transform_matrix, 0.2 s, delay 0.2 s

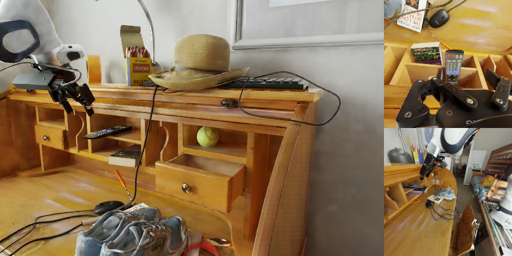R 654 120 331, 46 13 -88, -24 97 2, 86. Camera 223 -653 452, 78 60 -20, 61 -79 1
matrix: -0.853 -0.241 0.463 0.654 -0.204 0.970 0.131 0.120 -0.481 0.017 -0.877 0.331; gripper: 0.086

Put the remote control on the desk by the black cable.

matrix: -0.861 -0.222 0.457 0.659 -0.191 0.975 0.113 0.110 -0.470 0.010 -0.882 0.333; gripper: 0.085
